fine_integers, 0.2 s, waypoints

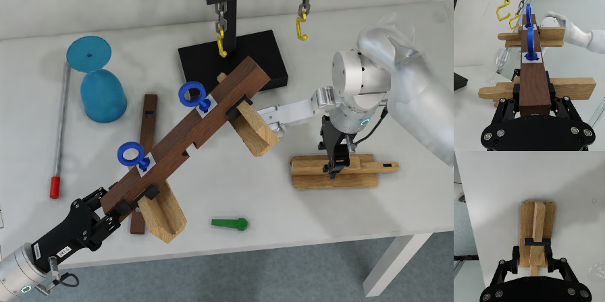R 550 -138 101, 5 8 -100, 100 7 5, 33. L 438 189 218, 46 -83 31, -84 -30 45, 34. Camera 93 53 1040, 45 -2 -89, -5 -100 0
55044,-13813,10147,-21204,-22876,-1378,3305,43779,18856,21844,13288,-3900,13570,3390

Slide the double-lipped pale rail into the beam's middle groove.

55875,-13765,9167,-21806,-22494,-611,3172,43644,18215,21423,13308,-3915,13482,0
